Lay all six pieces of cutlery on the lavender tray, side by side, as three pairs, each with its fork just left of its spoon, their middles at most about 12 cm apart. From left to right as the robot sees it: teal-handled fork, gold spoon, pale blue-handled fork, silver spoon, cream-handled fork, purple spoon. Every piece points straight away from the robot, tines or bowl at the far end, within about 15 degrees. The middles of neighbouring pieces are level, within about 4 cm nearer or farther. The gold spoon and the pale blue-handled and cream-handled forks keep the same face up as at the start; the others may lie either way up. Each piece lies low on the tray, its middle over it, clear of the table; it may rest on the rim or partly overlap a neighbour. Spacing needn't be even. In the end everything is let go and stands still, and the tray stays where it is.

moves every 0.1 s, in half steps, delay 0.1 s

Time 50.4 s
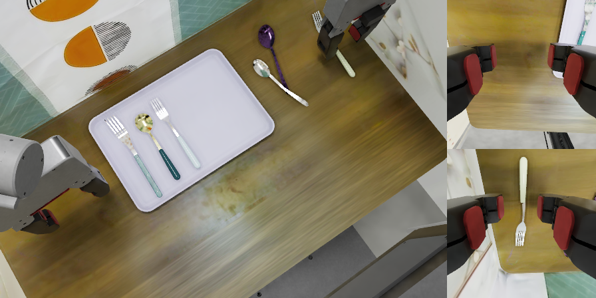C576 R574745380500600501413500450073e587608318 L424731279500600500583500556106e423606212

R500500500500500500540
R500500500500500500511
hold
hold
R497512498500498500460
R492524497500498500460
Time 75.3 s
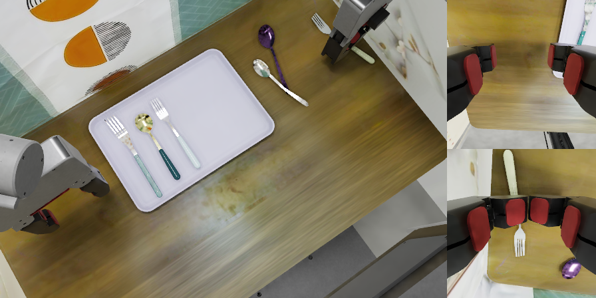C576 R579753382500600500428500431002e587612322 L424731279500600500583500556106e423606212

R499446502
R500450500
R500472500
R500492500
R500502500
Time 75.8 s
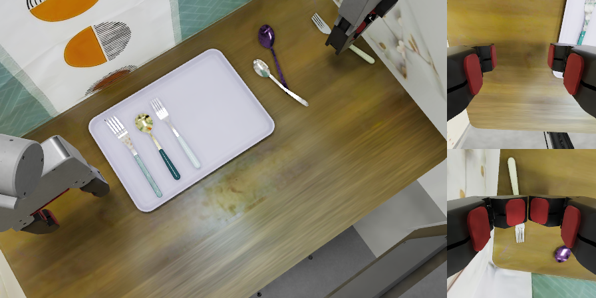C576 R578742383500600501428500431002e589606320 L424731279500600500583500556106e423606212

R500504500
R500500500
R500500500
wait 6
R499508502500500500540
R501518503500500500540
R502516501500500500540
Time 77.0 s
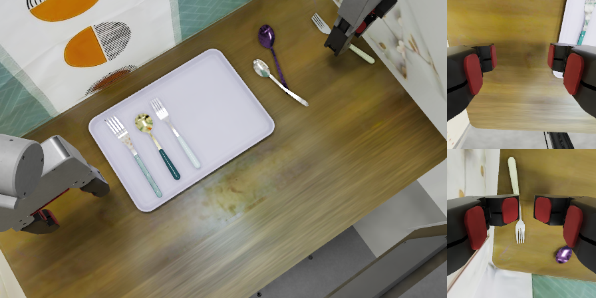C576 R578744383500600500428500431026e589607320 L424731279500600500583500556106e423606212

R500506500500500500540
R500502500500500500540
R500502500500500500533
R500500500500500500538
R500500500500500500511
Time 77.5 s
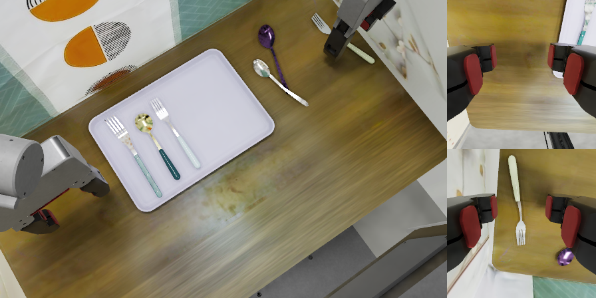C576 R579745383500600501428500431102e589608321 L424731279500600500583500556106e423606212

hold
hold
R501502503497492498484
R500504507495484494484
R503508509493480493490
R504508508493480493487
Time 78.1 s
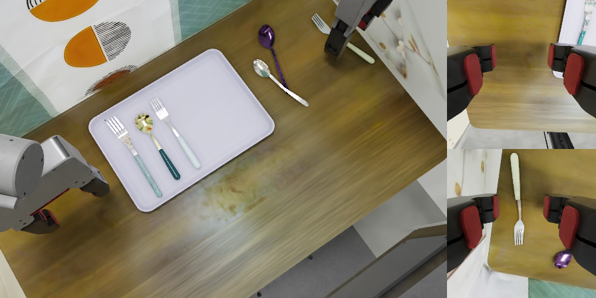C576 R578746384502600498433500425088e589611323 L424731279500600500583500556106e423606212

R505514503496488495479
R503518499498496499494
R500522500
R498526499500500500485e488520497
R500522500e488518497
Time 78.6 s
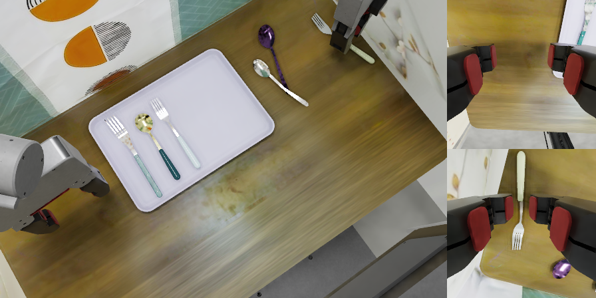C576 R579750385505600496439500421044e588617327 L424731279500600500583500556106e423606212

R500518500
R500514500500500500492
R500510500500500500508
R500506500500500500490
R500506500500500500495
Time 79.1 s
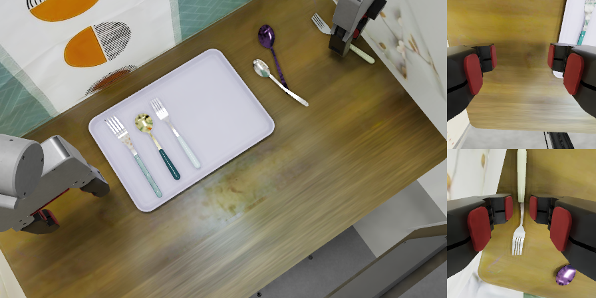C576 R579754385505600496439500421027e587620327 L424731279500600500583500556106e423606212

R500506500500500500514
R500506500500500500490
R500506500500500500496
R498508499500502500517
R500506500500502500491
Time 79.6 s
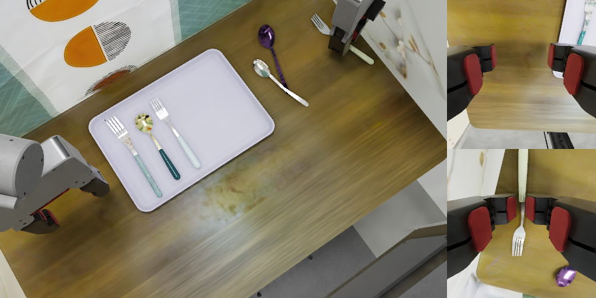C576 R579755385505600496439500421020e587620328 L424731279500600500583500556106e423606212

R500504500
R502506501500500500493
R501504496500500500495
R499500497
hold
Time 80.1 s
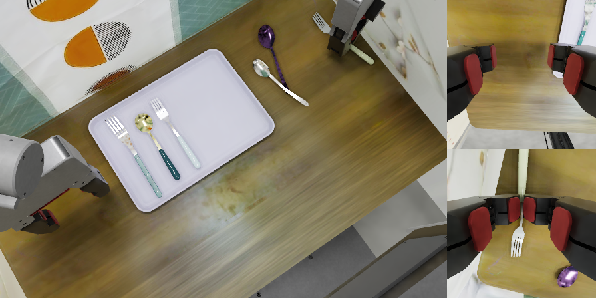C576 R579755385505600497439500421005e587621327 L424731279500600500583500556106e423606212

R500504500500500500496
R500502500500500500493
hold
hold
R500484500
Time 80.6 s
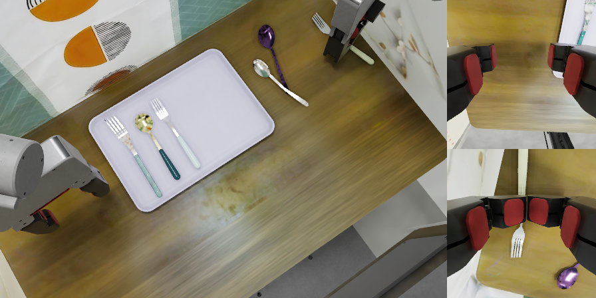C576 R579756385505600496439500421002e587620327 L424731279500600500583500556106e423606212

R500470500
R500454500
R500446500
R499446502
R500452500
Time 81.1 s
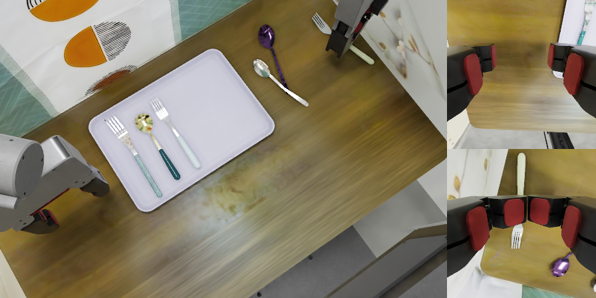C576 R579747384505600496439500421002e588616326 L424731279500600500583500556106e423606212

R502472501
R502492501
hold
R500502500
R500500500
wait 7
R500514500500500500540
R498528499500500500540
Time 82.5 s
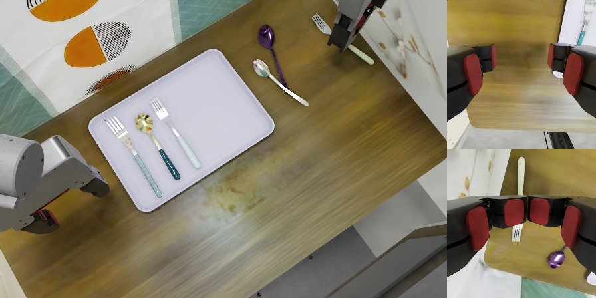C576 R578742385505600496439500421002e588614325 L424731279500600500583500556106e423606212

R500522500500500500540
R500510500500500500540
R500504500500500500540
R500502500500500500533
R500500500500500500538
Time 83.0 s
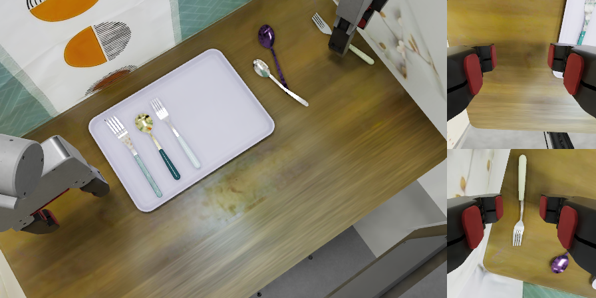C576 R579745385505600496439500421086e588615326 L424731279500600500583500556106e423606212

R500500500500500500511
hold
hold
R498506499502500504477
R498516499504502505478
R498514499502502504507
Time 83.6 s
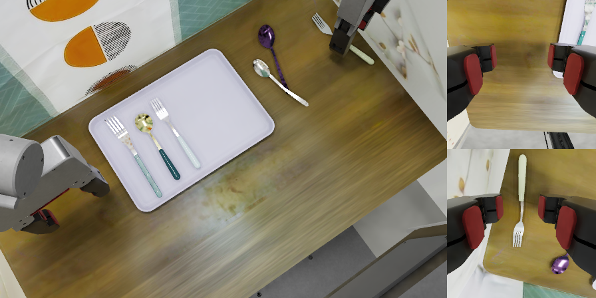C576 R579747385504600497438500421081e588614325 L424731279500600500583500556106e423606212

R497512501504500505479
R500512500504502505476
R498510499504502505515
R498508499
R499508502502500501487
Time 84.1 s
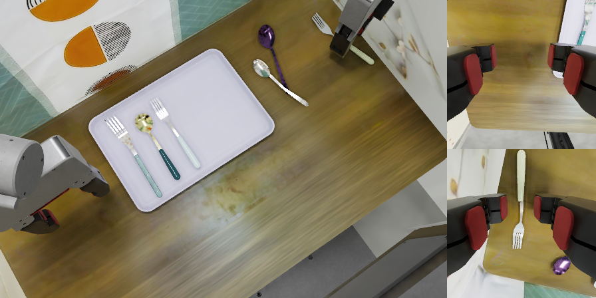C576 R579750384500600500437500422055e588612323 L424731279500600500583500556106e423606212

R499508502
R500508500
R500508500
R500508500500500500515
R500508500
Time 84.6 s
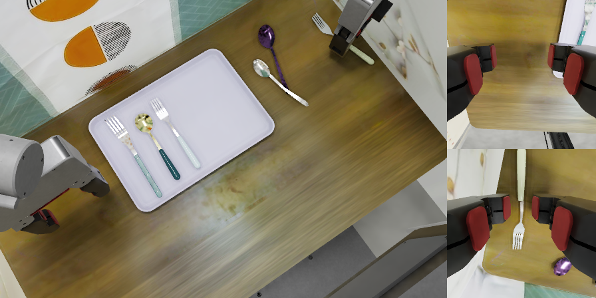C576 R579751385499600501437500422041e587612323 L424731279500600500583500556106e423606212

R500504500500500500510
R501504498500500500494
R500504500500500500489
R500504500500500500516
R500506500
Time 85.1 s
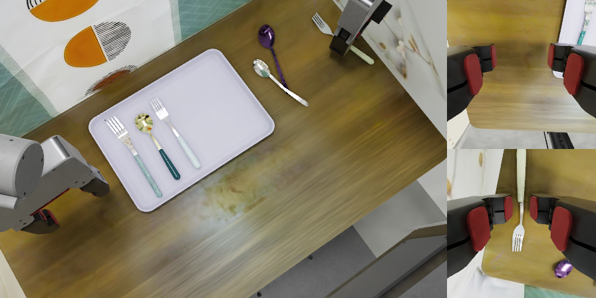C576 R579753385499600501437500422041e587613323 L424731279500600500583500556106e423606212

R500506500
R500506500500500500518
R500504500
R500504500e505498506
R500504500500500500513
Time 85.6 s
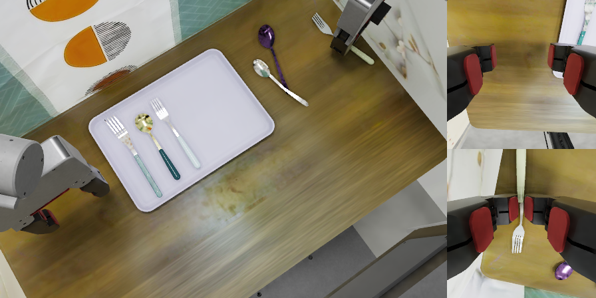C576 R579754385499600501438500422032e587613323 L424731279500600500583500556106e423606212

R500506500500500500491
R502504501500500500507
R500502500500500500516
hold
R500502500500500500505
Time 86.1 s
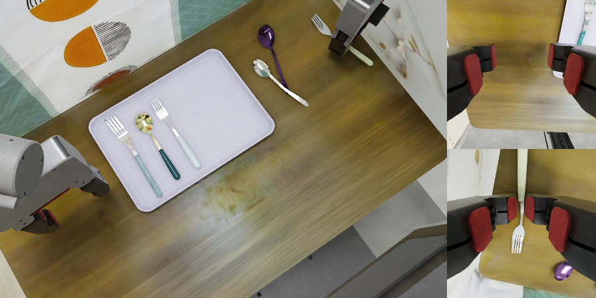C576 R578755384499600501438500422028e587613324 L424731279500600500583500556106e423606212

R500502500500500500505
hold
R500502500500500500509
hold
hold
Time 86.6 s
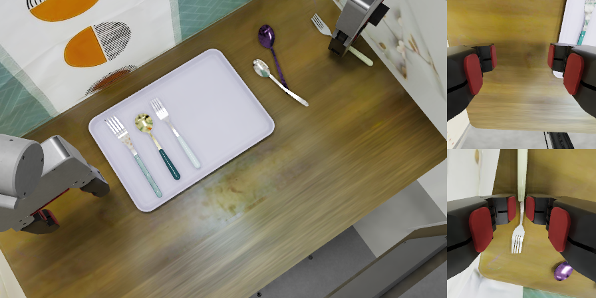C576 R578755384499600501438500422030e587613324 L424731279500600500583500556106e423606212

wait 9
R500500500
hold
hold
hold
hold
hold
hold
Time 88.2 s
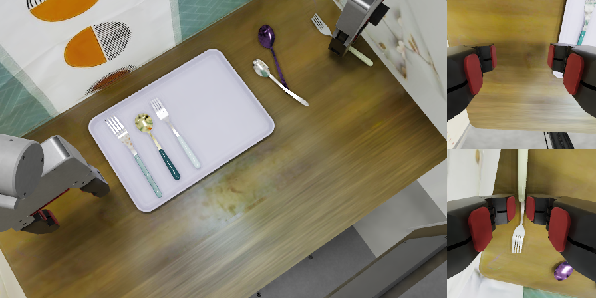C576 R578755385499600501438500422032e587613324 L424731279500600500583500556106e423606212

hold
hold
hold
hold
hold
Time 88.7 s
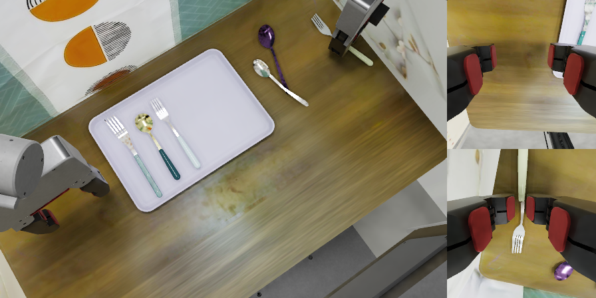C576 R578755385499600501438500422031e587613324 L424731279500600500583500556106e423606212

hold
hold
hold
hold
hold
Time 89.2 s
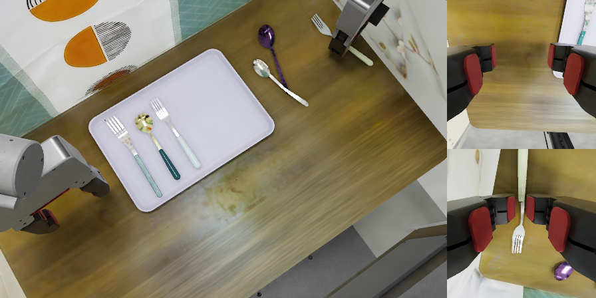C576 R578755385499600501438500422030e587613324 L424731279500600500583500556106e423606212

hold
hold
hold
hold
hold
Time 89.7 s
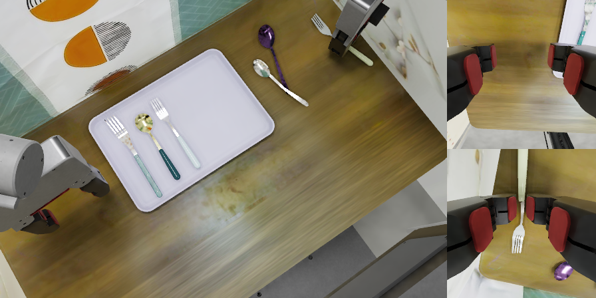C576 R578755385499600501438500422030e587613324 L424731279500600500583500556106e423606212

hold
hold
hold
hold
hold
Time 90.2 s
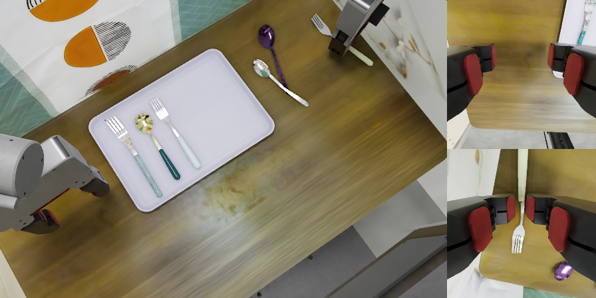C576 R578755385499600501438500422031e587613324 L424731279500600500583500556106e423606212

R500498500
hold
hold
R500500500500500500508
R500500500500500500512
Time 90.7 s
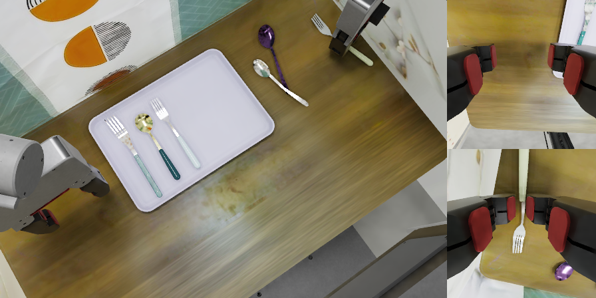C576 R578755385499600501438500422033e587613324 L424731279500600500583500556106e423606212

hold
R500500500500500500508
hold
hold
R500500500500500500509
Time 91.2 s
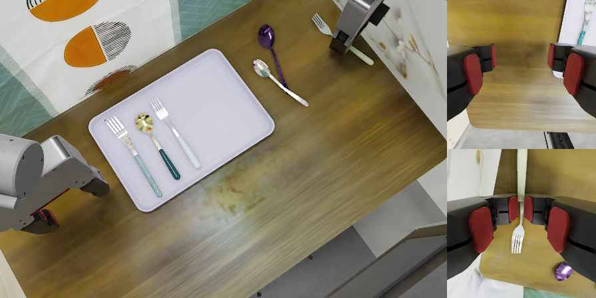C576 R578755385499600501438500422027e587613324 L424731279500600500583500556106e423606212

hold
hold
R500502500500500500511
R501502498498500499495
R504502498
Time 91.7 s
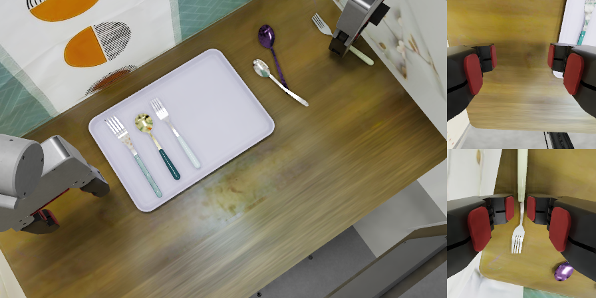C576 R578755385499600501438500422023e587613324 L424731279500600500583500556106e423606212

R505504493500500500518
R503502495
R503502499501500498510
R503502499
R505502496
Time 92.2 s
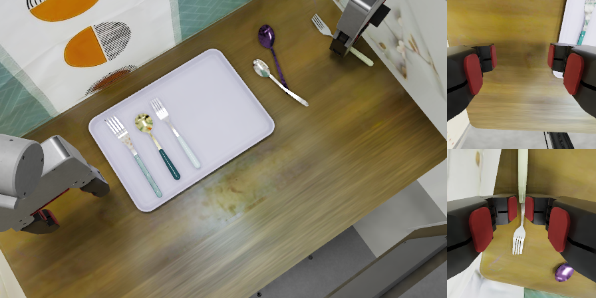C576 R579755384499600501437500422024e587613323 L424731279500600500583500556106e423606212

R504502498
R501502498498500499495
R501502498
R503502499
R501504498
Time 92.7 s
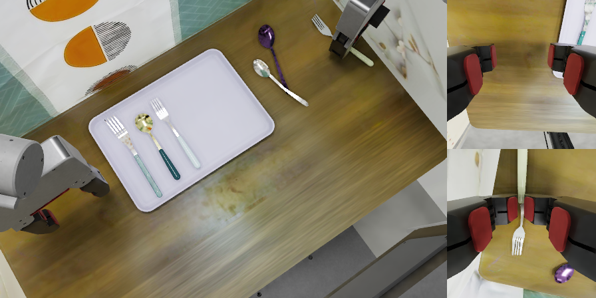C576 R579755384500600501437501422017e587613323 L424731279500600500583500556106e423606212

R500504500500498500494
R501504498
R503504499500500500506
R500502500
R501506498
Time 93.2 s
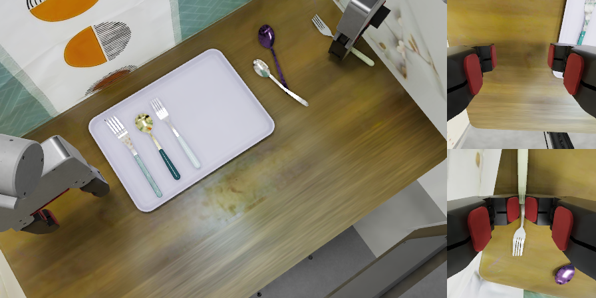C576 R579756384500600501438501422007e587613323 L424731279500600500583500556106e423606212

R503510492497500501505
R501504498
R503514488
R501508496498498499496
R501504498500500500494
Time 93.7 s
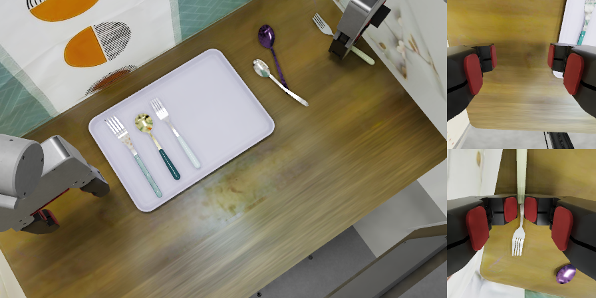C576 R580756384500600501437501422004e587613323 L424731279500600500583500556106e423606212

R500502493
hold
hold
R499500502
R499502502
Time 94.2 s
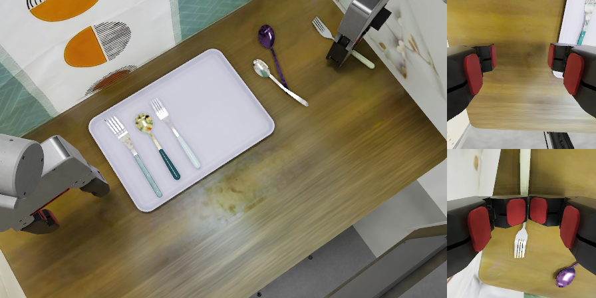C576 R580757383500600500437500422002e587614323 L424731279500600500583500556106e423606212

R500504500
R500500500
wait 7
R500490500500500500514
R500478500500500500508
R500468500500500500540
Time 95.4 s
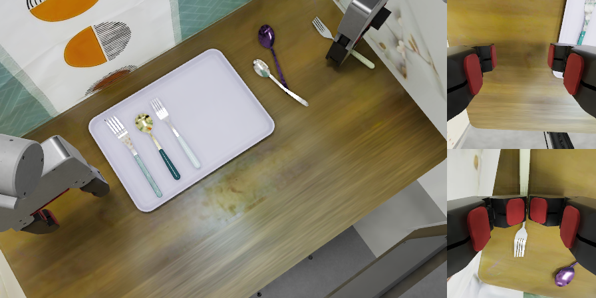C576 R580756383500600500437500422008e587613323 L424731279500600500583500556106e423606212

R500466500500500500540
R500480500500500500516
R500494500500500500507
hold
R500500500500500500513
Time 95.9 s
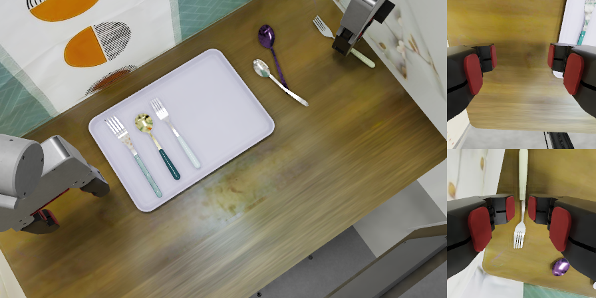C576 R580750383499600500437500422046e588610322 L424731279500600500583500556106e423606212

hold
hold
R500500500500500500516
hold
R500500500500500500506
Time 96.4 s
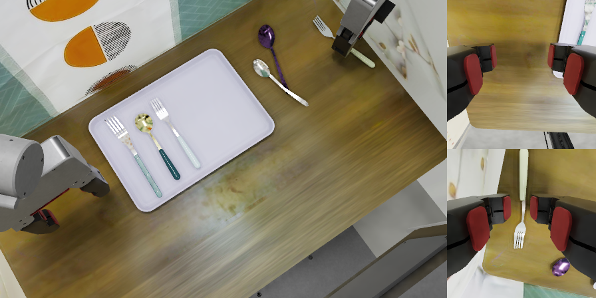C576 R580750384500600501437500422044e588610322 L424731279500600500583500556106e423606212

R500500500500500500512
hold
R500500500500500500507
R500500500500500500506
hold
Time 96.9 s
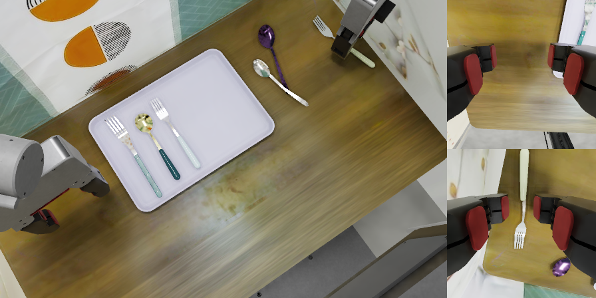C576 R580750384500600501437500422046e588610322 L424731279500600500583500556106e423606212

R500500500500500500512
R500500500500500500506
hold
R500500500500500500512
hold
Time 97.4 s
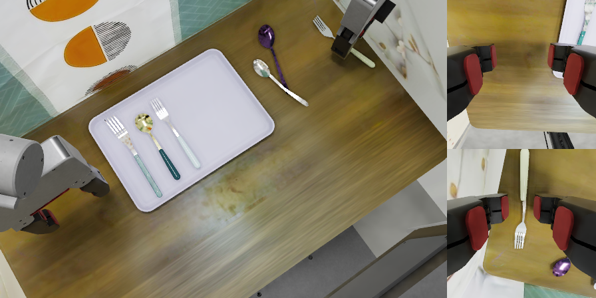C576 R580750384500600501437500422054e588610322 L424731279500600500583500556106e423606212

hold
R500500500500500500517
hold
R500500500500500500506
R500500500500500500511
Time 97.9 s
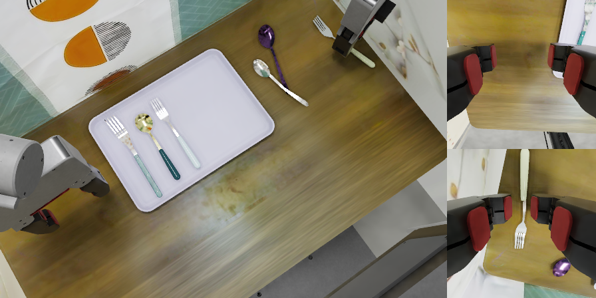C576 R580750384500600501437500422050e588610322 L424731279500600500583500556106e423606212

hold
R500500500500500500508
R500500500500500500508
hold
R500500500500500500512
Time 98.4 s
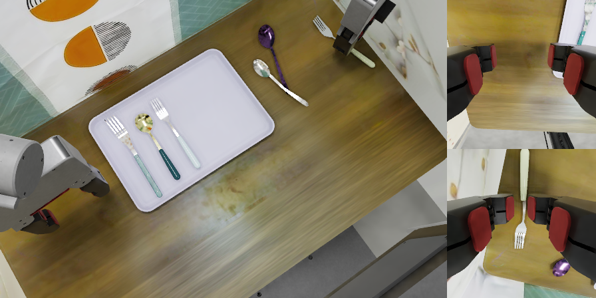C576 R580750384500600501437500422045e588610322 L424731279500600500583500556106e423606212

hold
hold
R500500500500500500510
hold
hold
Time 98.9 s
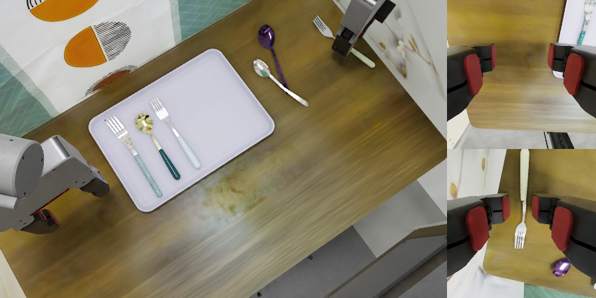C576 R580750384500600501437500422043e588610322 L424731279500600500583500556106e423606212

R500500500500500500517
hold
R500500500500500500505
R500500500500500500512
hold
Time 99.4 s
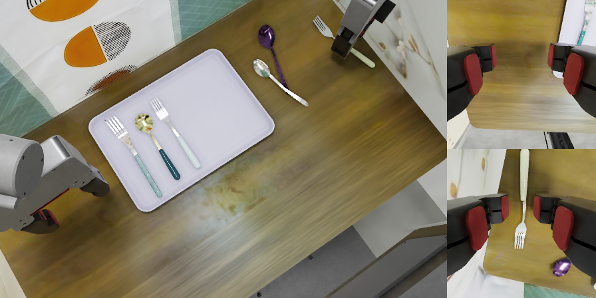C576 R580750384500600501437500422050e588610322 L424731279500600500583500556106e423606212

R500500500500500500506
R500500500500500500508
hold
R500500500500500500509
hold
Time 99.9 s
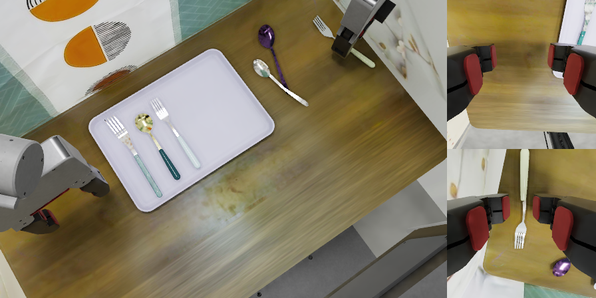C576 R580750384500600501437500422054e588610322 L424731279500600500583500556106e423606212

hold
R500500500500500500513
hold
hold
R500500500500500500515
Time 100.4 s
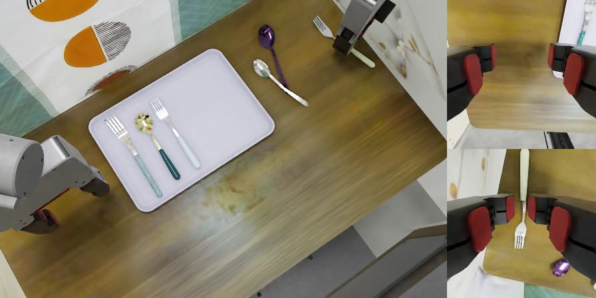C576 R580750384500600501437500422046e588610322 L424731279500600500583500556106e423606212

hold
R500500500500500500505
R500500500500500500513
hold
R500500500500500500508
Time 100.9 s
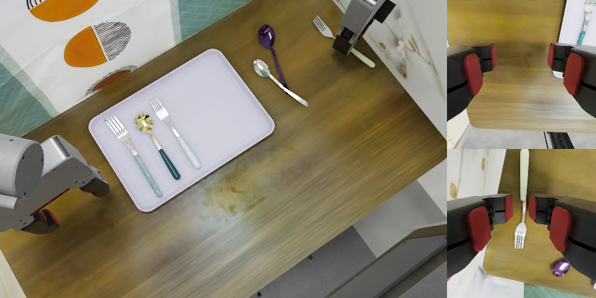C576 R580750384500600501437500422046e588610322 L424731279500600500583500556106e423606212

R500500500500500500508
hold
R500500500500500500511
hold
hold
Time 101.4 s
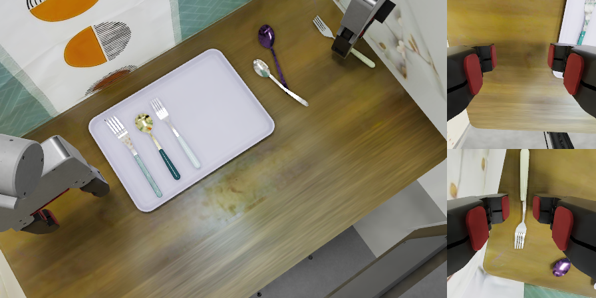C576 R580750384500600501437500422044e588610322 L424731279500600500583500556106e423606212

R500500500500500500511
hold
hold
R500500500500500500515
hold
